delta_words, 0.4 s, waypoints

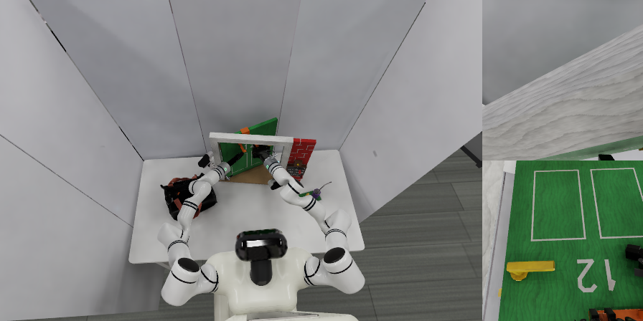R 49 1041 661, -38 37 84, -91 0 -41, 11. L -25 1130 665, 53 43 74, 57 -82 7, 0. Camera 1371, -2 87 49, 100 2 0

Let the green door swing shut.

R up 1 tipaway 0 open 13 L right 0 tipaway 0
